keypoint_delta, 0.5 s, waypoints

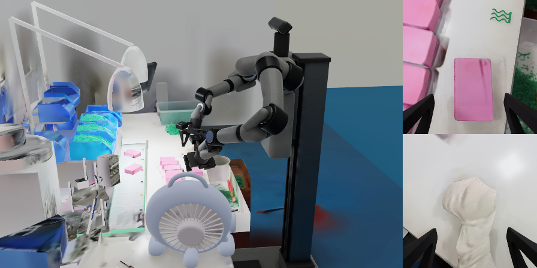R -54 797 2017, -23 94 -26, -74 0 67, 75. L -21 796 1765, -22 77 60, 94 1 34, 74. Camera 815, 0 34 94, 100 0 0

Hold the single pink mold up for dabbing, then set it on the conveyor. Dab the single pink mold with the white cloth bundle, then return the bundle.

R499518502496498502504499494 L501517504460499486540500515
